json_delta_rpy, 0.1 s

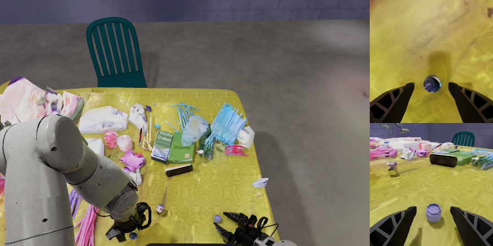R 370 -94 26, 65 67 -36, 72 -69 0, 50. L 322 208 25, 0 0 -100, 73 -69 0, 50. Camera -37 -5 918, 70 4 -71, 3 -100 -3

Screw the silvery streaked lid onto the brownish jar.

{"right": {"grip": 0.62}, "left": {"position": {"x": -0.3, "y": -0.2, "z": -0.6}, "grip": 0.62}}
